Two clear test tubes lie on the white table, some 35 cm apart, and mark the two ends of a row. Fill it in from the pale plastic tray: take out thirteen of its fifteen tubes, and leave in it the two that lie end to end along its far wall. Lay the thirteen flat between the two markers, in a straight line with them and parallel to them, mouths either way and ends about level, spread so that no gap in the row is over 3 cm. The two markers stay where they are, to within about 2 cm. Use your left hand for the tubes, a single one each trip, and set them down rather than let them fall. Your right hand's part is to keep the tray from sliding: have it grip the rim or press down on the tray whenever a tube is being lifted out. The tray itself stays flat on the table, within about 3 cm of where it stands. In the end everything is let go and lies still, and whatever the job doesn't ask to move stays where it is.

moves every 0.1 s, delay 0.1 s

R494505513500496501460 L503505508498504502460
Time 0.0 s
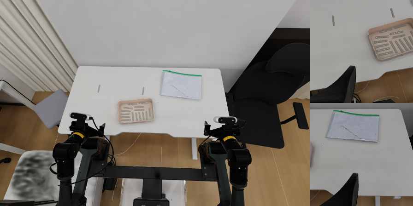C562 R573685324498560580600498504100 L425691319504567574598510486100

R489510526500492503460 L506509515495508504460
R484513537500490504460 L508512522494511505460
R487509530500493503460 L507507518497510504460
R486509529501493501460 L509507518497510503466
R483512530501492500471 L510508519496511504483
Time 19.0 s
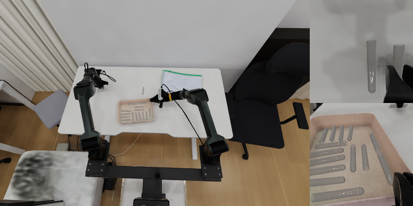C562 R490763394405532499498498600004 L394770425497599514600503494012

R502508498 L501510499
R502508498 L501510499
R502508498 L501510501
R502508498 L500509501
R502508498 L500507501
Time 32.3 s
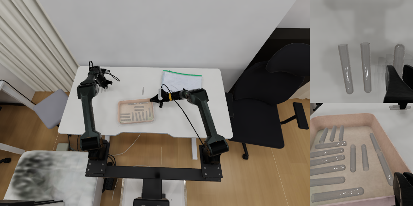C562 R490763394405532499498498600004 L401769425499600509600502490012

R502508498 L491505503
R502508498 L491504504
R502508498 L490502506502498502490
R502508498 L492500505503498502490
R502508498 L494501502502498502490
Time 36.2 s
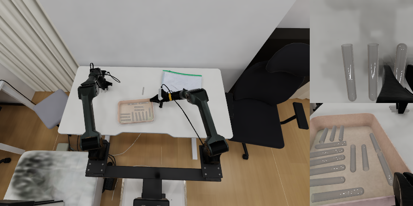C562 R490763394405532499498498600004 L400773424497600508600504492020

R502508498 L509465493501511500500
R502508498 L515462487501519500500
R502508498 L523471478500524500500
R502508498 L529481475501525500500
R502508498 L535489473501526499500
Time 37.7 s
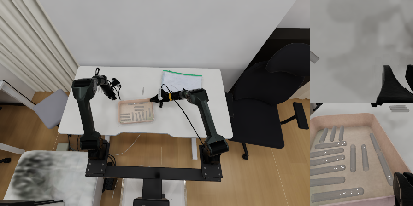C562 R490763394405532499498498600004 L421760395504600505564501423020

R502508498 L525496482502518499500
R502508498 L527496478502519500500
R502508498 L523496484501515500500
R502508498 L525496482501517499500
R502508498 L526496478501520499500
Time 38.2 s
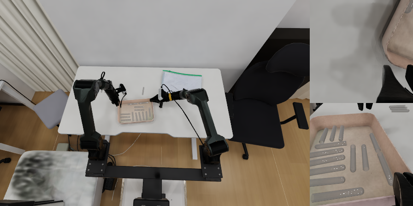C562 R490763394405532499498498600004 L428759387506600504545501411020

R502508498 L521497482501516499500
R502508498 L524498480500517499500
R502508498 L525499478500518500500
R502508498 L522499482501515500500
R502508498 L520502484501514499500
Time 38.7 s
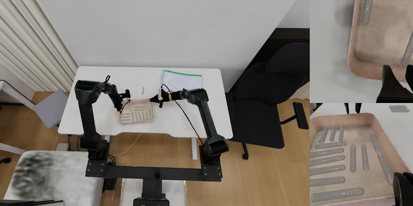C562 R490763394405532499498498600004 L436759378507600501522500402020

R502508498 L517505486501514499500
R502508498 L516506487501513499500
R502508498 L515506488500511499500
R502508498 L511504491500508500500
R502508498 L508506493500505500500
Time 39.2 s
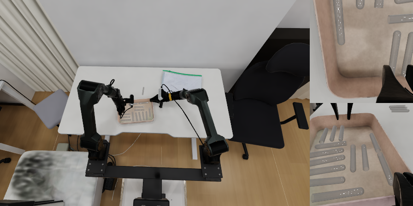C562 R490763394405532499498498600004 L441761374508600501506501400020

R502508498 L506508495499503500500
R502508498 L504510495
R502508498 L504510495499503500500
R502508498 L505510496
R502508498 L505510496
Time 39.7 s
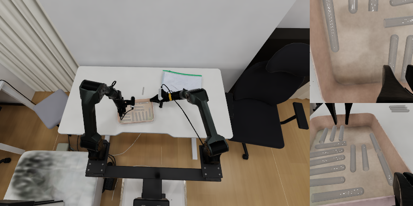C562 R490763394405532499498498600004 L442764374507600501504501400020

R502508498 L505507496
R502508498 L504504496
R502508498 L504502496
R502508498 L504501497
R502508498 L503501496
R502508498 L503501496
R502508498 L503501496
R502508498 L504501497
R502508498 L503501497
R502508498 L503501497
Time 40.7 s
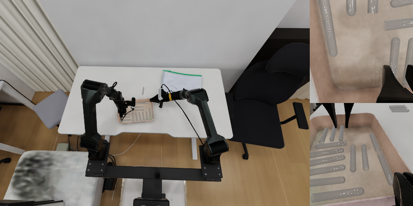C562 R490763394405532499498498600004 L442766373507600501503501400020

R502508498 L503501497
R502508498 L502501497
R502508498 L502501497
R502508498 L502501497
R502508498 L502501497
R502508498 L502501497
R502508498 L502501498
R502508498 L501501499
R502508498
R502508498
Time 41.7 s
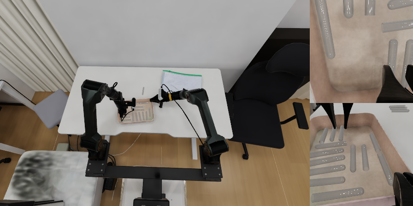C562 R490763394405532499498498600004 L442766373508600500503500400020

R502508498
R502508498 L501504500
R502508498 L501507500
R502508498 L501510501501500499500
R502508498 L501512502
R502508498 L500511503
R502508498 L499511502502499500500
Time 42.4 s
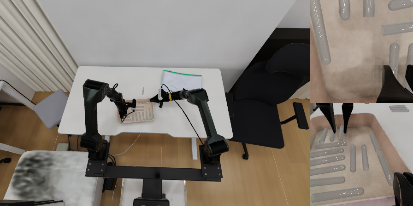C562 R490763394405532499499498600004 L443770372508600500502500400020

R502508498 L499506503
R502508498 L499503503
R502508498 L499501501501500500488
R502508498 L499500501500500500488
R502508498 L499500500500500500495
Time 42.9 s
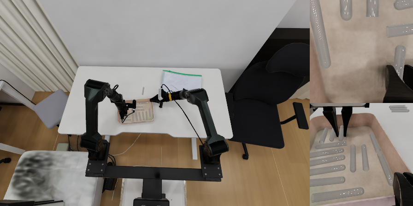C562 R490763394405532499499498600004 L443772372508600502503502400012

R502508498
R502508498
R502508498 L499489500
R502508498 L499477500
R502508498 L497465504500491500490
R502508498 L494458507500484500490
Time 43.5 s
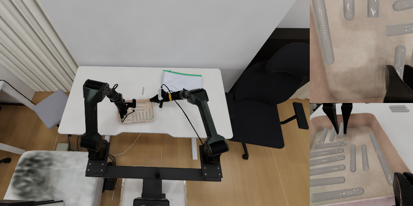C562 R490763394405532499499498600004 L443767373509600504505503400012

R502508498 L486465514499478500490
R502508498 L479474522499477500490
R502508498 L473484531499476501490
R502508498 L471490536500476501490
R502508498 L471494537500476501490
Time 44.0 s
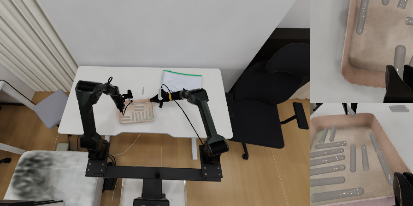C562 R490763394405532499499498600004 L437757382507600506535503406012

R502508498 L470498534499476500490
R502508498 L470499533499476500490
R502508498 L470498534499476500490
R502508498 L470498535499476501490
R502508498 L470497535499476501490
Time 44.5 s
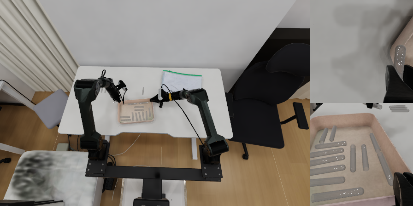C562 R490763394405532499499498600004 L427758396505600508564503424012

R502508498 L470497534499476501490
R502508498 L469497534499476500490
R502508498 L469497534499476500490
R502508498 L468497533499476501490
R502508498 L469498533499476501490
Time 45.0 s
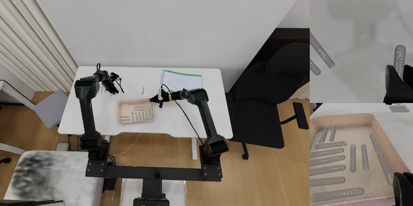C562 R490763394405532499499498600004 L418759410502600509586502449012

R502508498 L469499533499476501490
R502508498 L469505532499475501490
R502508498 L471509528499477501490
R502508498 L478508518499483501490
R502508498 L483511511499486501490
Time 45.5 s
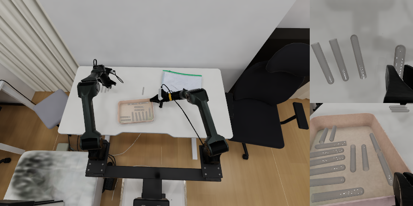C562 R490763394405532499499498600004 L410763422499600508597503478012

R502508498 L486512509499488501490
R502508498 L487512509500488501490
R502508498 L488509507500490501490
R502508498 L490507504500494501490
R502508498 L491505503500497501490
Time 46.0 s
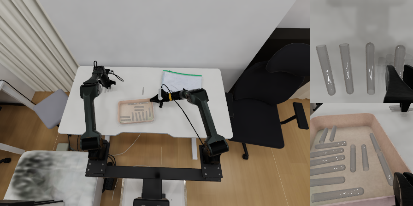C562 R490763394405532499499498600004 L408770425498600507600502490012

R502508498 L492504503
R502508498 L492503503
R502508498 L493501502
R502508498 L495499501
R502508498 L497499499
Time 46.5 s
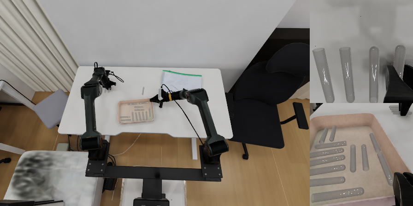C562 R490763394405532499499498600004 L408772425498600506600502491012

R502508498 L497499498
R502508498 L496499499
R502508498 L496499499
R502508498 L496499499
R502508498 L496499499
R502508498 L495499499
R502508498 L495499499
R502508498 L495499499
R502508498 L496499499
R502508498 L496499499
R502508498 L495499499
R502508498 L495499499
R502508498 L495499499
R502508498 L496499499
R502508498 L496499499
R502508498 L497499499
R502508498 L496499499
R502508498 L496499499
R502508498 L497499499
R502508498 L497499499
R502508498 L497499499
R502508498 L496499499
